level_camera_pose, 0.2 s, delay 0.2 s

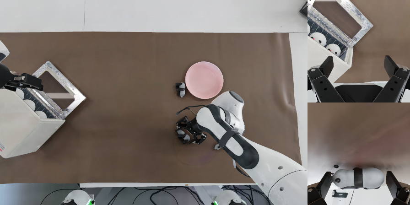R 145 870 -83, -49 71 -50, 73 1 -69, 88. L -421 554 107, 2 100 -9, 100 -2 0, 88. Camera 879, 0 99 11, 100 0 0
R536718229451571450573501431088 L395638277502600491600498500088

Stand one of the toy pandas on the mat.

R536719230451571449573501432088
